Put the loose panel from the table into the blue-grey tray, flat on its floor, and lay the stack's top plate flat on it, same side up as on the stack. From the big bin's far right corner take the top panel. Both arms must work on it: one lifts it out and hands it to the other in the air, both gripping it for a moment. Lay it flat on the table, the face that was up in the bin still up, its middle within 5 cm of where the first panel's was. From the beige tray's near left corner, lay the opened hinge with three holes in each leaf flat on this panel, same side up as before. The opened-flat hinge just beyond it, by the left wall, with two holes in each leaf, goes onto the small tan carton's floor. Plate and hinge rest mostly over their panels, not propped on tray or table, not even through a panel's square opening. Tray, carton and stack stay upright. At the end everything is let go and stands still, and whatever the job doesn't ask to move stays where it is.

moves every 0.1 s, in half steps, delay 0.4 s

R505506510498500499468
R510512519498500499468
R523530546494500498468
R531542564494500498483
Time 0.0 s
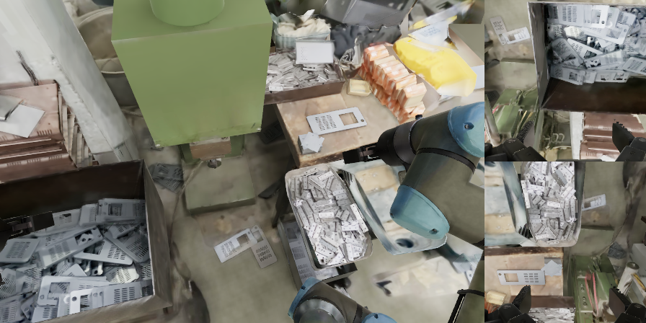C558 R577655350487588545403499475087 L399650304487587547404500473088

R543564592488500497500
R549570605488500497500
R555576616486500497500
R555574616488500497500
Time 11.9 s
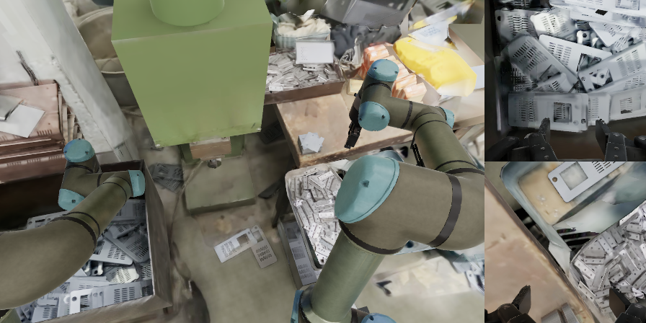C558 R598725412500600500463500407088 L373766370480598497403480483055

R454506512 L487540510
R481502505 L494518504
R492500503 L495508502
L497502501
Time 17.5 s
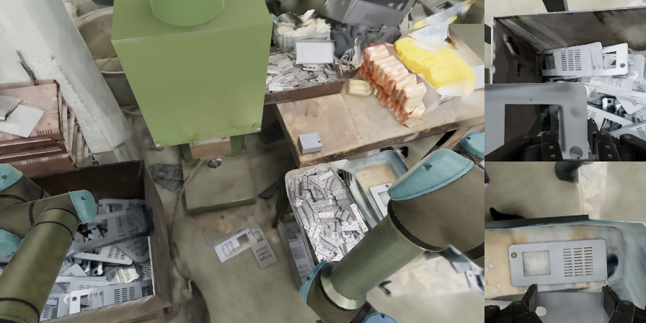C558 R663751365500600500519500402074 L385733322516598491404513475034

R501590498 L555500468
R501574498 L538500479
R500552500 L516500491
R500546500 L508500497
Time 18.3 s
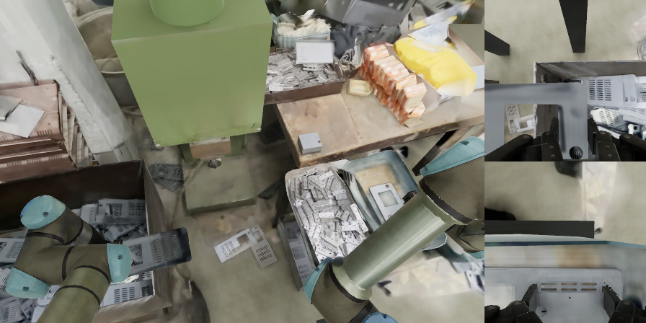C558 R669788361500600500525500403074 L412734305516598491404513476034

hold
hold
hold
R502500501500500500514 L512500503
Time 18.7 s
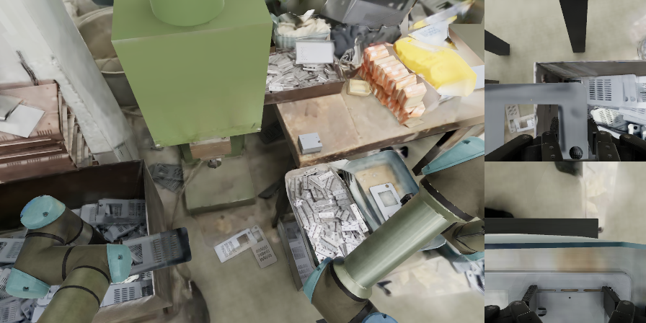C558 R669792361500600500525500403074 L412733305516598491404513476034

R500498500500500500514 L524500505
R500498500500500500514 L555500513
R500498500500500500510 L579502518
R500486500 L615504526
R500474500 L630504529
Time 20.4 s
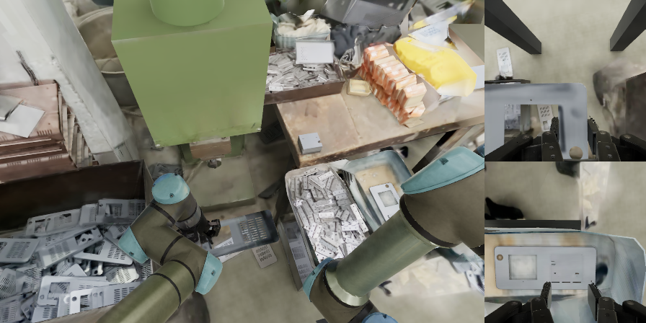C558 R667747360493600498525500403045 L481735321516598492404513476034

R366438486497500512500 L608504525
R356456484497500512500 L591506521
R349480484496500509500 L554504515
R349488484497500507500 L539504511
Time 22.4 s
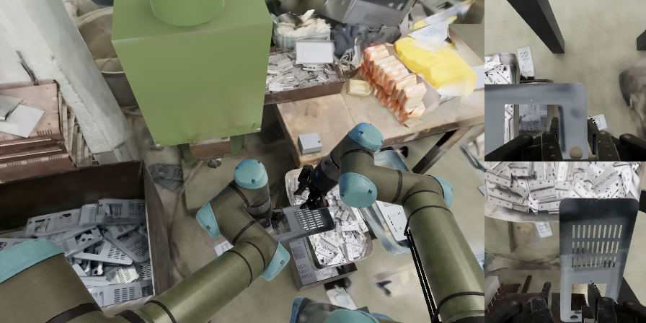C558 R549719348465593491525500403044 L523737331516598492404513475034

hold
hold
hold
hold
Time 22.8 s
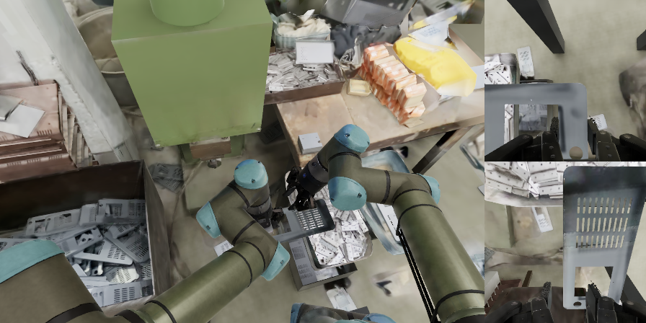C558 R542720347464593491525500403044 L523737331516598492404513475034

R496510499
R493520497
R483540493
R479552494
R478554491
R481548493498500499500
R485538494
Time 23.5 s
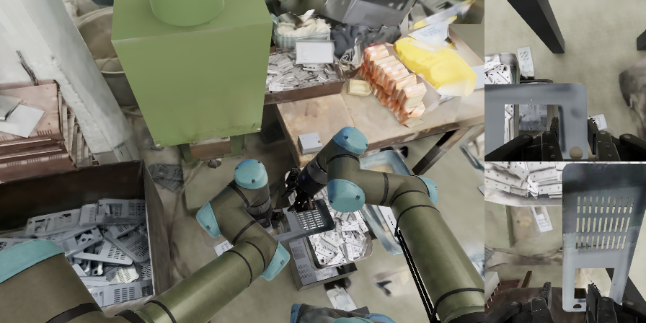C558 R541722347464593491525500403044 L523737331516598492404513475034

R486534497
R493522497
R494516498
R498506499
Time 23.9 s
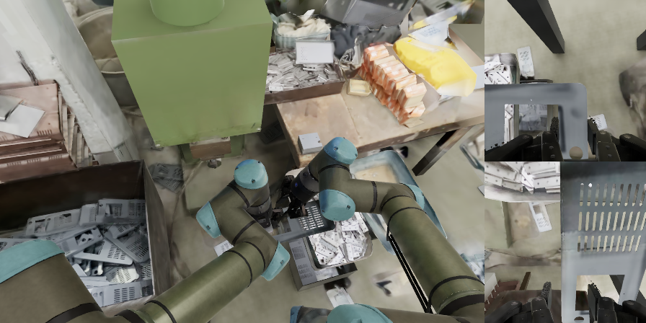C558 R537731345464593490525500403044 L523737331516598492404513475034

hold
hold
hold
R500498500500500500460
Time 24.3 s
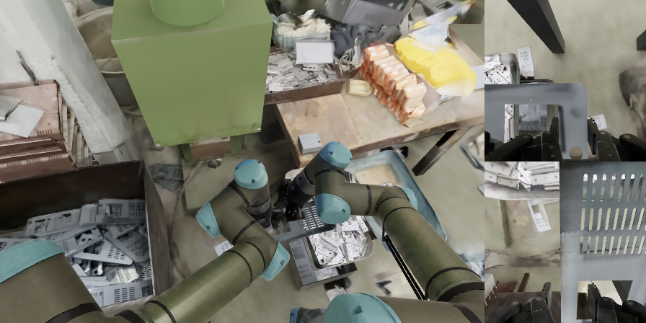C558 R536735345464593490525499403044 L523737331516598492404513475034

R500498500500500500460
R500498500500500500460
R500498500500500500471
R500498500500500500483
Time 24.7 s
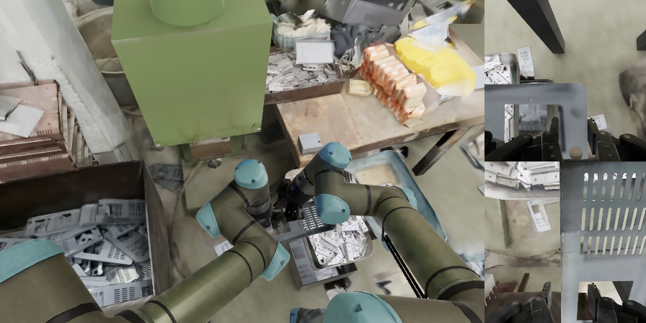C558 R536735345464593490525499403044 L523737331516598492404513475034

R500498500500500500483
R500500500500500500483
hold
hold
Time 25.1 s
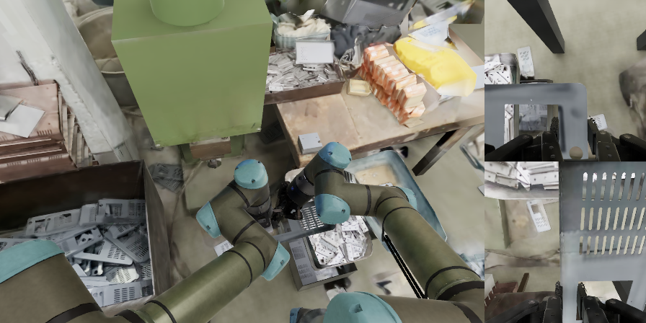C558 R536735345464593490525499403018 L523737331516598492404513475034

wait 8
L498500499501500498521
L498500499501500498521
L498498499500500500521
L499496502500500500513
L497484501
L496476500
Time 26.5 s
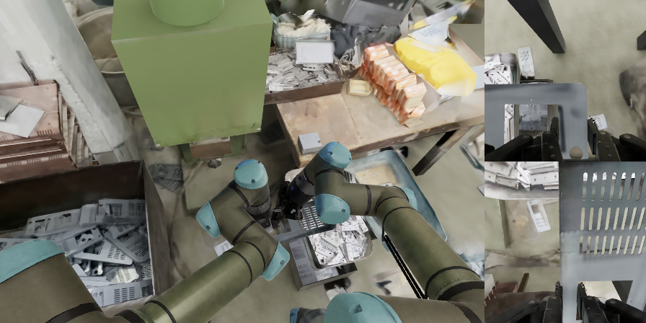C558 R536735345465593490525499403018 L523737331516598492404513476038

R509496510 L483450495
R519492518 L471432493
R546482546 L437430480
R568476563 L413446470
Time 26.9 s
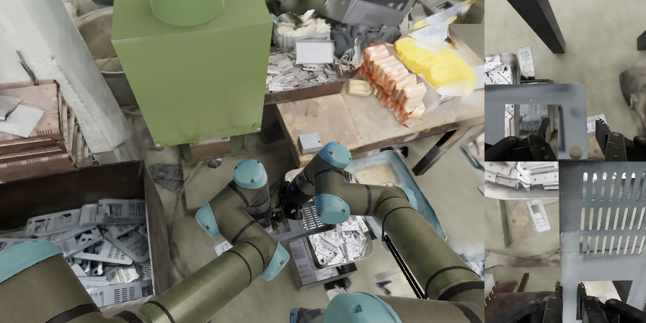C558 R536735345464593490525499403018 L523736331516598492404513476054

R589470595 L383462459
R595468608 L373466457
R592472628 L369470455
R586478632 L377470458
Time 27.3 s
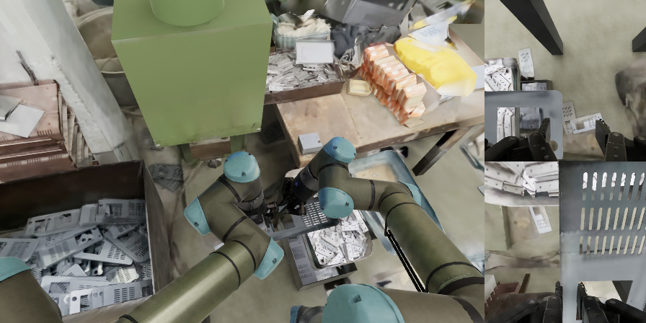C558 R541733350464593490525499403018 L516725329516598492404514476054

R574486641 L398476464
R566490644 L417480472
R558496649 L445488481
R553498650 L463492485
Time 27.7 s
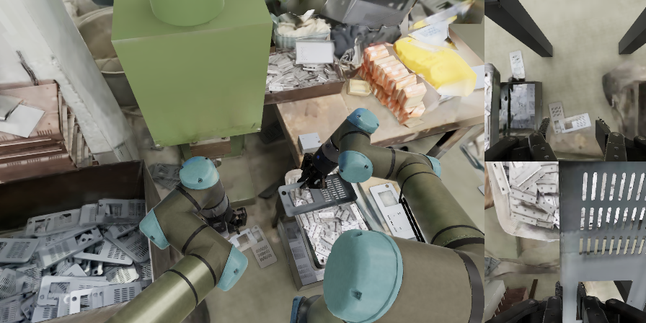C558 R557727370464593490525499403018 L493719321516598492404514476054

R551500649 L485498494
R551500651 L493500497
R552500652
R552500652
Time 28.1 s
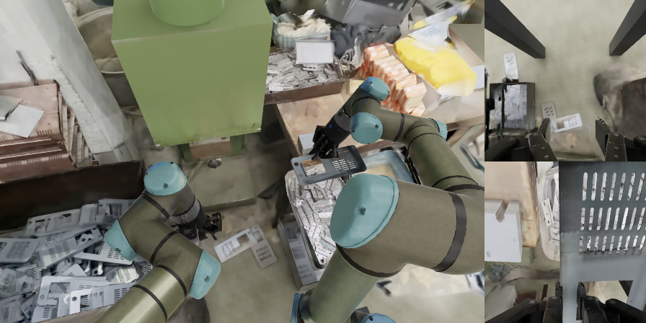C558 R568726396464593490525499403018 L480715317516598492404514476054

R553500650
R553502650502500501490
R550506646
R549512644
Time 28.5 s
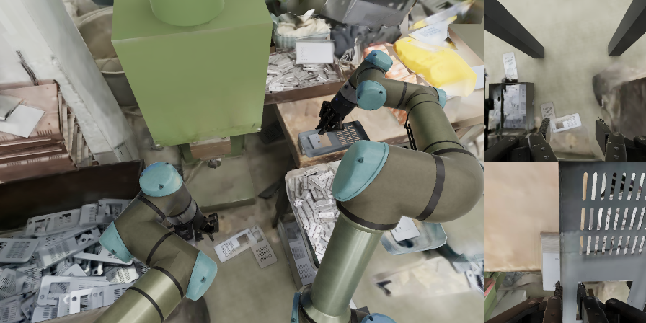C558 R577725424464593490525499403018 L478715316516598492404514476054

R539538619
R535566597
R520596557
R514606536
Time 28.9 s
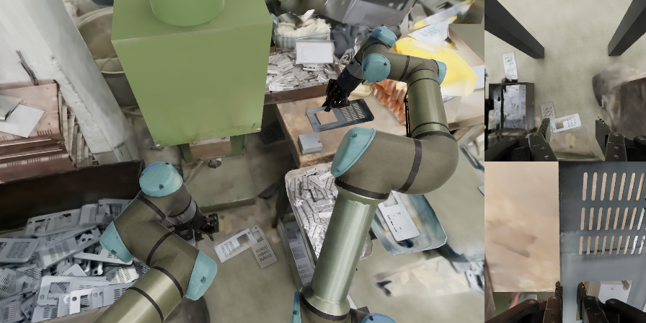C558 R587725451464593491525500403018 L478715316516598492404514476054

R503600508
R503580503
R501558498
R501550498
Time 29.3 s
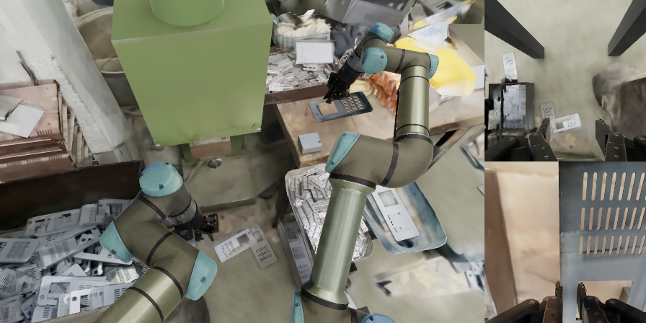C558 R592737467464593491525500403018 L478715316516598492404514476054

R501538498
R501532498
R503518499
R501512498
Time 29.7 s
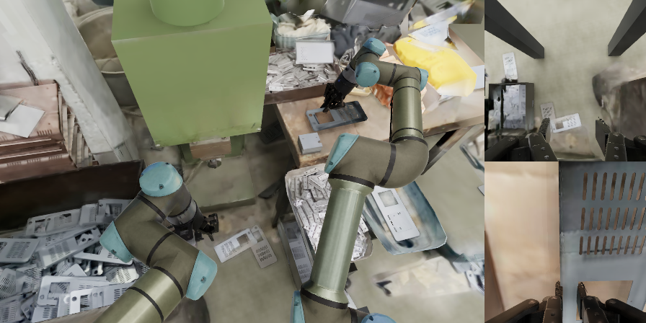C558 R592750468464593491525500403018 L478715316516598492404514476054

R503504499
R501504498
hold
hold
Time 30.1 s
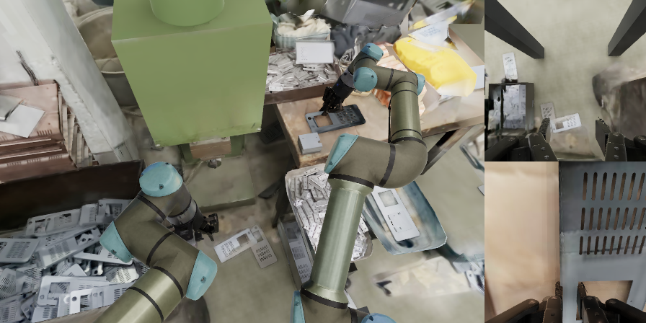C558 R592755468464593491525500403018 L478715316516598492404514476054

hold
hold
R502500501499500502519
R502500501499500502519
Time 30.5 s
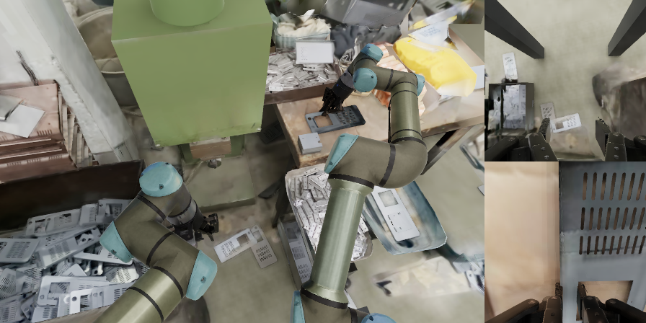C558 R592755468464593491525500403018 L478715316516598492404514476054

R499500502500500500519
R498500499500500500512
R504486501
R509468504
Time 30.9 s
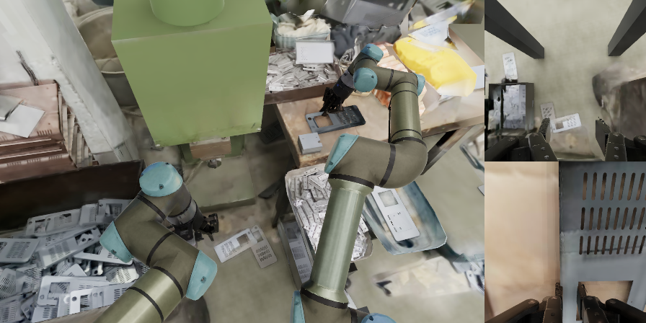C558 R592755468464593491525500403021 L478715316516598492404514476054

R522438500500502500500
R526420493500504500500
R523396457501512498500
R513388428501518496500
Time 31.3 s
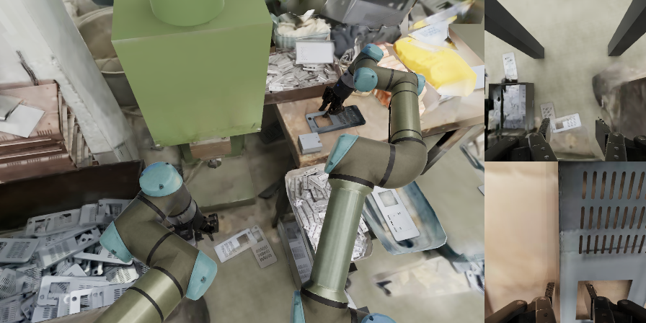C558 R593754468464593490525500403037 L478715316516598492404514476054

R499410382500526496509
R496430367501528496509
R489470347501528498509
R487488347501526498500
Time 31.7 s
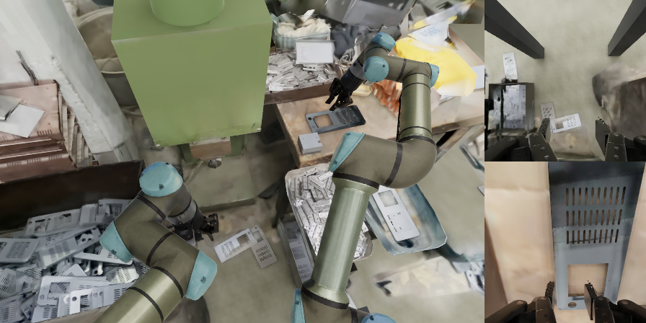C558 R596740464464593492521500402037 L478715316516598492404514476054

R484506343499524497500
R484506343500524496500
R484508343501524496500
R484508343501526496500
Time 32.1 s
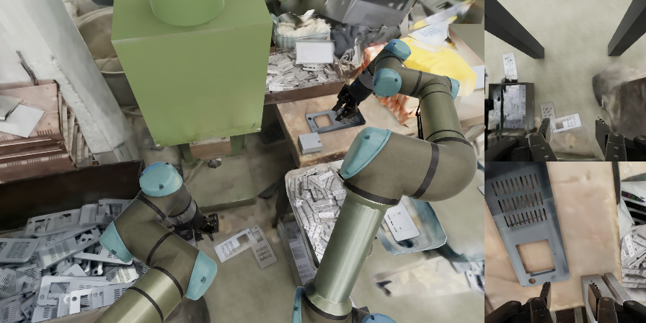C558 R595729439465594498504500400046 L478715316516598492404514476054

R484508343501526498500
R484508343501526498500
R484512343501524498500
R484514343501524496500
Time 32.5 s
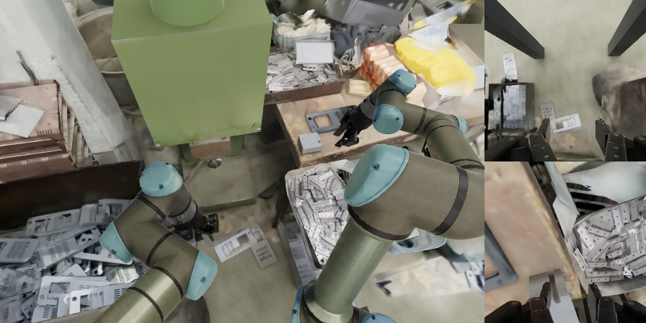C558 R592731410467594503489500401046 L478715316516598492404514476054

R485526346500526496500
R488538349500528496500
R490562356499528497500
R492576366501528498500
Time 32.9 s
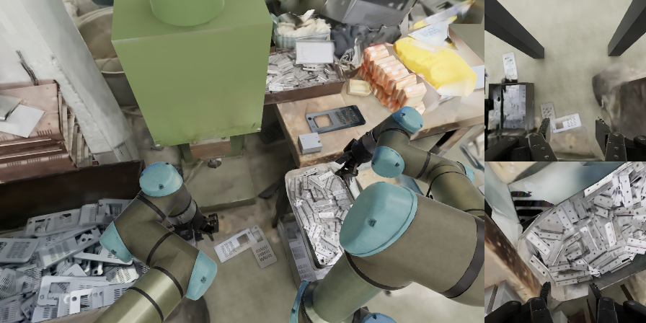C558 R589733382469595509473500404046 L478715316516598492404514476054

R495596382501528498500
R496604395501526496500
R498600422499522497500
R499588442499518497500
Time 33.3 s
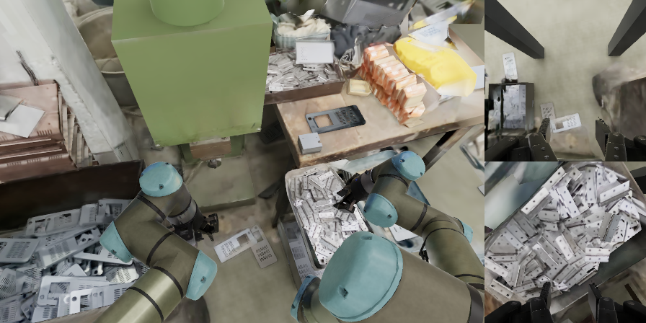C558 R586741355473595514457501410046 L478715316516598492404514476054

R500560468500512500500
R499542476500506500500
R501518492
R501508496
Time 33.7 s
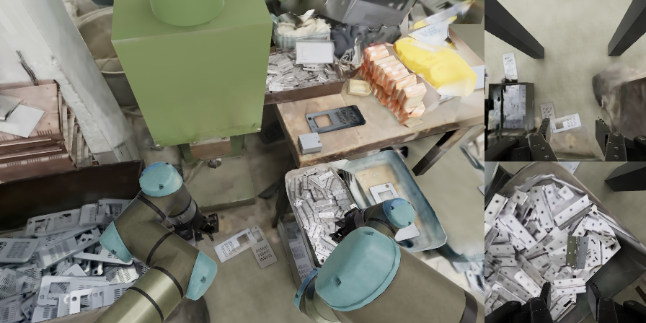C558 R586759337477596518444502417046 L478715316516598492404514476054

hold
hold
hold
R502506501495502491500
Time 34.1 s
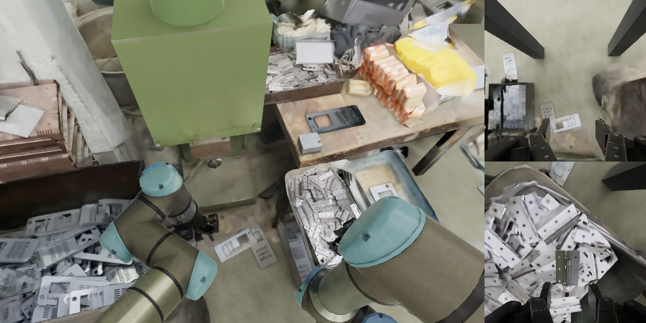C558 R586766333478596519441502420046 L478715316516598492404514476054

R503510499489502485500
R504524500476502467500
R508532497467500457500
R507540498463500451500
R508538497466502455500
R505538498474502466500
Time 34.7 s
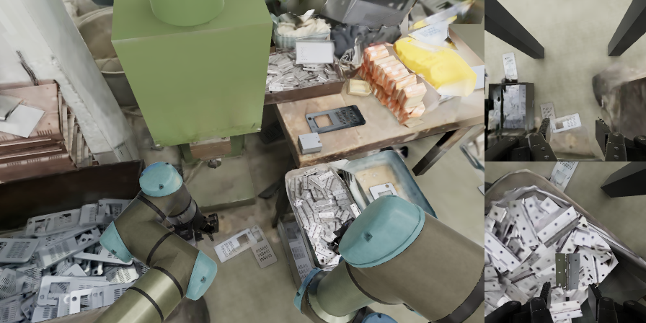C558 R586767333484598514440502420046 L478715316516598492404514476054

R503540497483502476500
R501532498491500490500
R498522499
R500508500
